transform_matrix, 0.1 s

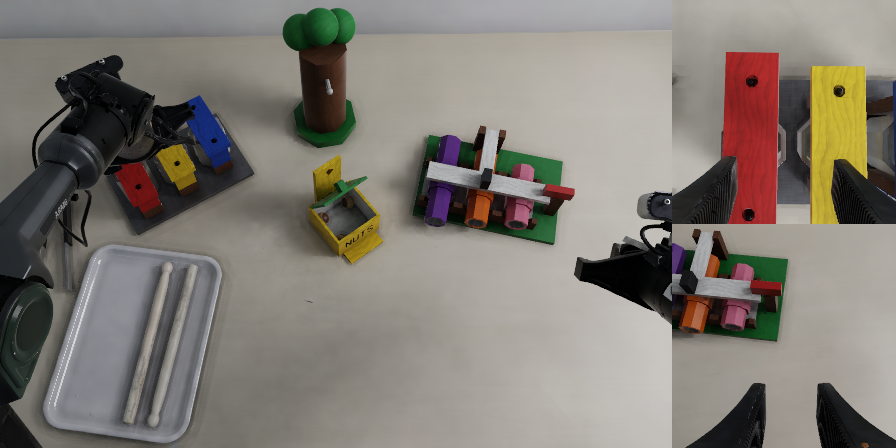R 248 -330 218, 62 -7 -78, -12 -99 -1, 27. L 443 272 133, 35 21 -91, 50 -86 -1, 51. Camera -2 1 856, 41 0 -91, 0 -100 0
right matrix: 0.775 -0.119 0.621 0.248 -0.100 -0.993 -0.066 -0.330 0.624 -0.011 -0.781 0.218; gripper: 0.027
left matrix: 0.790 0.503 0.350 0.443 0.456 -0.864 0.214 0.272 0.410 -0.009 -0.912 0.133; gripper: 0.051

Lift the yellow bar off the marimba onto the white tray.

left matrix: 0.779 0.523 0.346 0.457 0.478 -0.852 0.212 0.241 0.406 0.000 -0.914 0.140; gripper: 0.052
